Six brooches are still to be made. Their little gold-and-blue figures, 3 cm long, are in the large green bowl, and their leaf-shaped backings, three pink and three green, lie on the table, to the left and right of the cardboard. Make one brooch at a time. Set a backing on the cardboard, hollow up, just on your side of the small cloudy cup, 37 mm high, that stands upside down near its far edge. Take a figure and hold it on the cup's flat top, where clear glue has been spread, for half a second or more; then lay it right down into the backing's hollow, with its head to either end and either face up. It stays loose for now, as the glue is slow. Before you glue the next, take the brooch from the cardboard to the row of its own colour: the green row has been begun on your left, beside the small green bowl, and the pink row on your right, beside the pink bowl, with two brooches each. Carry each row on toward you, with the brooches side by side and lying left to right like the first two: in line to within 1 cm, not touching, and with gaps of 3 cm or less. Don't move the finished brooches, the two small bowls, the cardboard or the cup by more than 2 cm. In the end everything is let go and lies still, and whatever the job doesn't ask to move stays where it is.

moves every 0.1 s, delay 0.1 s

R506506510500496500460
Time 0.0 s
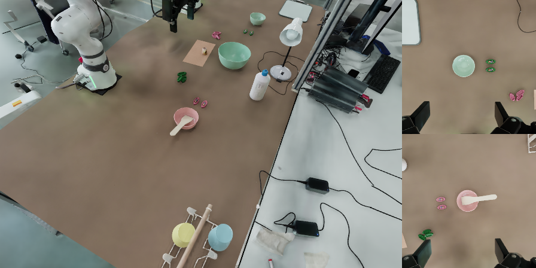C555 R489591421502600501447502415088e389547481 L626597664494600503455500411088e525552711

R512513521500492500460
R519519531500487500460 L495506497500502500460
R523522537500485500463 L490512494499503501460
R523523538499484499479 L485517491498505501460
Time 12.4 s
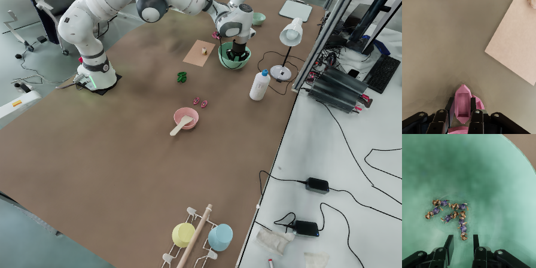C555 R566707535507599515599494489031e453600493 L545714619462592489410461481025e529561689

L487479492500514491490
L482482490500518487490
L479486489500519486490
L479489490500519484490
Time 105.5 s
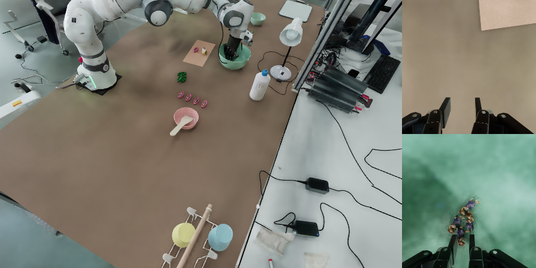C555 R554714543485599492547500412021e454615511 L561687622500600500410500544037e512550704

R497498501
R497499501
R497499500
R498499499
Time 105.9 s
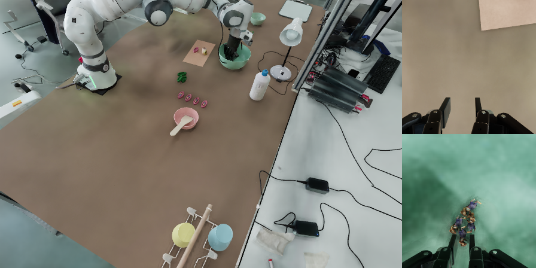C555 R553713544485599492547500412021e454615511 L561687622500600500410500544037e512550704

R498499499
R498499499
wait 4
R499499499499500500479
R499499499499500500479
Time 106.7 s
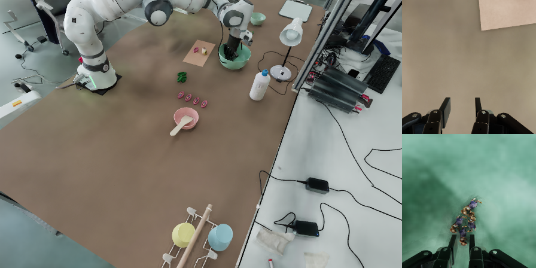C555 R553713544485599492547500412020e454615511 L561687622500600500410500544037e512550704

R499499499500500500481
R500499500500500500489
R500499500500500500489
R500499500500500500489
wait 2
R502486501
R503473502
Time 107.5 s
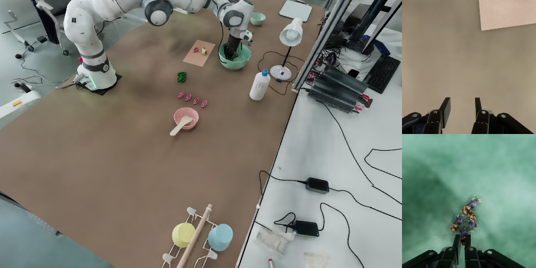C555 R553713544485598492547500412010e454614511 L561687622500600500410500544037e512550704

R504452502501493499490
R505436503503486497490
R494432508504480496490
R481435511505476496490
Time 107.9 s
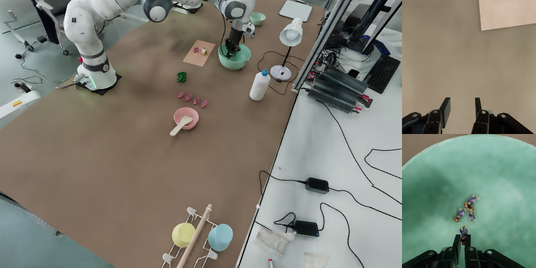C555 R555700545487599492553500415010e452609511 L561687622500600500410500544037e512550704

R465459516504477497490
R456482518504479497490
R451500518503480497490
R461508511502485497490
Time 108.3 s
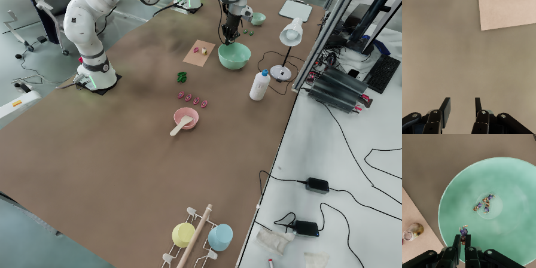C555 R548685552491599495568502427010e446591510 L561687622500600500410500544037e512550704

R462508510502485496490
R464505512502484496490
R461503516503482495490
R470501512502485495490
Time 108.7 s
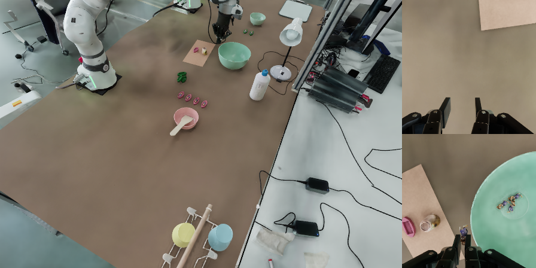C555 R537688558492600497576504436011e440581509 L561687622500600500410500544037e512550704

R470504512502485494490
R469508513502483494490
R467512515502482494490
R474510511502485495490
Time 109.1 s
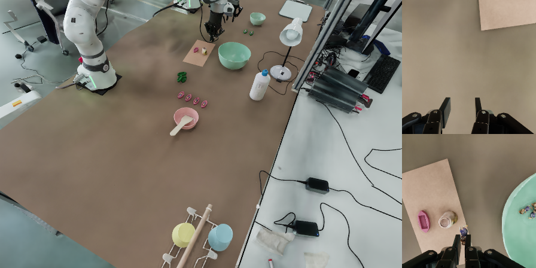C555 R527690564495600499584504446011e435575509 L561687622500600500410500544037e512550704

R482515507501489495490
R490517503501492495490
R494520502501494495490
R496519503500495496490
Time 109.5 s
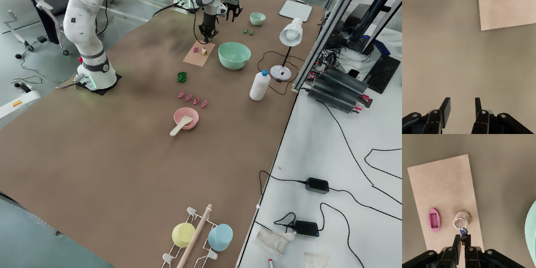C555 R520695567496600500588503452011e433572509 L561687622500600500410500544037e512550704

R498517504500495496490
R502511504500496496490
R505511505501497496490
R506512505501497496490
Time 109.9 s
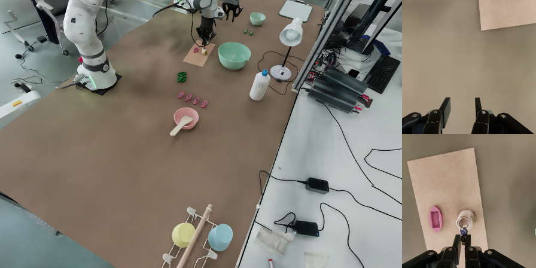C555 R517698567496600500588503453011e433572509 L561687622500600500410500544037e512550704

R507514505501497496490
R507516505500497496490
R508517505500497496490
R508515505500497496490
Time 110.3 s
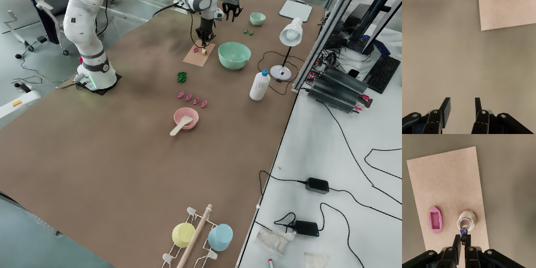C555 R517701567496600500589503454011e434573509 L561687622500600500410500544037e512550704

R508512505500498496490
R509509505500498496490
R509506505500498496490
R509505505500498496490
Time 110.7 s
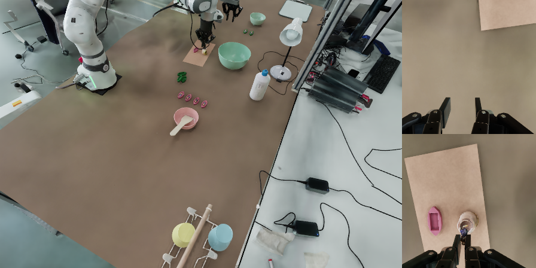C555 R516703567496600500589504454011e435574509 L561687622500600500410500544037e512550704

R510505505500498496490
R508505504500499497490
R505505503
R504503502
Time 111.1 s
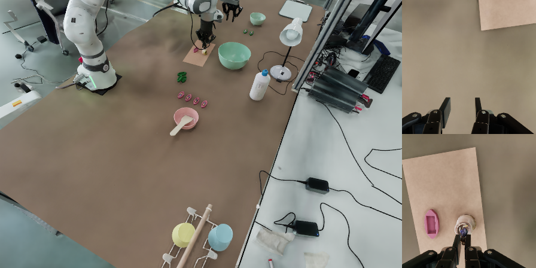C555 R518704568499600500590501456011e435574509 L561687622500600500410500544037e512550704

R503501501
R503499500
R503498500
hold
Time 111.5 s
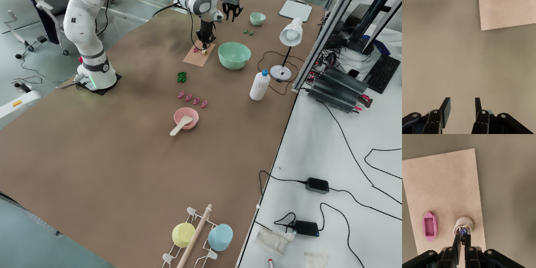C555 R518704568499600500590500456010e436575509 L561687622500600500410500544037e512550704

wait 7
R499501500
R499502500
R499503500
R499504499
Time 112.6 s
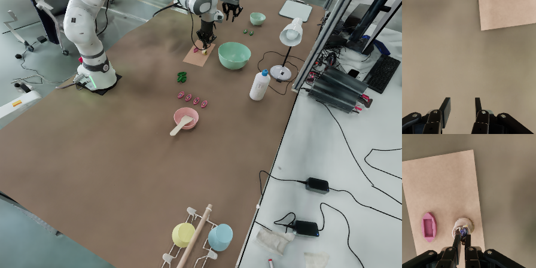C555 R519704568500600500590500456010e436575510 L561687622500600500410500544037e512550704

R499504499
R500504500
R500504500
R501504500
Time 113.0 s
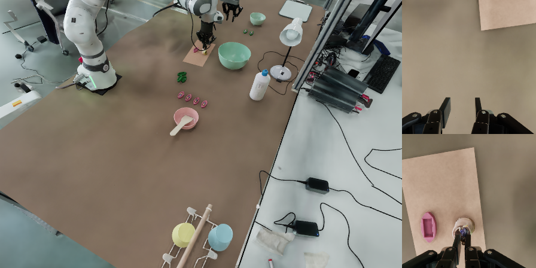C555 R518705568499600500590501455010e436576510 L561687622500600500410500544037e512550704

R501503500
R501502501
R501502501
R501502501
R500502500
R500502500
R500502500
R500502500
R500502500
R500502500
R500502500
R500502500
R500502500
R500502500
R500499500
R499496500
R499493500
R499489500
R499486500
R499483500
R496481501
R492480502
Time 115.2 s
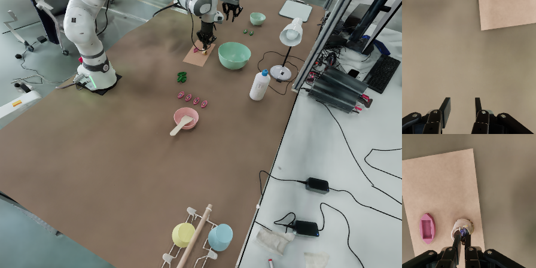C555 R519706568500600500590500455011e436576510 L561687622500600500410500544037e512550704

R480482508
R467483513500499500490
R458488515
R455491513500498500490
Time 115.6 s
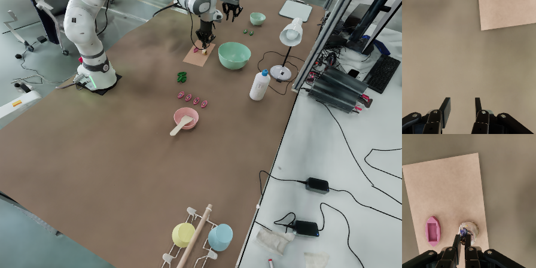C555 R516705572500600500590500456011e435576511 L561687622500600500410500544037e512550704

R458493509
R469491502
R479494497
R487497494
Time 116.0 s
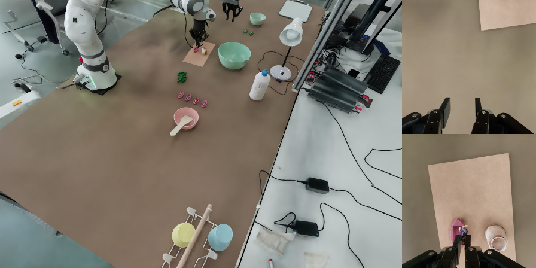C555 R507707577499600500590501457011e433574513 L561687622500600500410500544037e512550704

R491499493
R492500494
R494498495
R495499496
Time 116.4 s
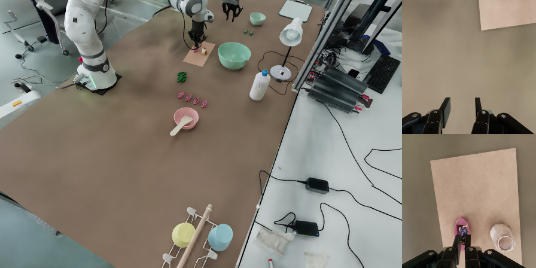C555 R505709576499600500590501457011e433574513 L561687622500600500410500544037e512550704

R496501496
R497500497
R497501497
R497501497
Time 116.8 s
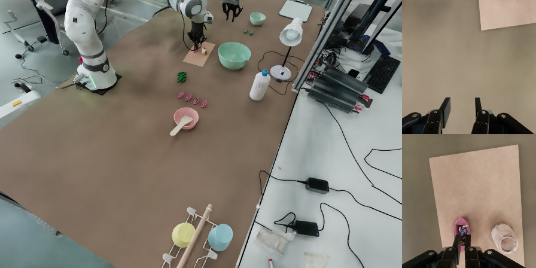C555 R505711576499600500590501457011e433574513 L561687622500600500410500544037e512550704

R497499498
R497497498
R497495498
R498494498
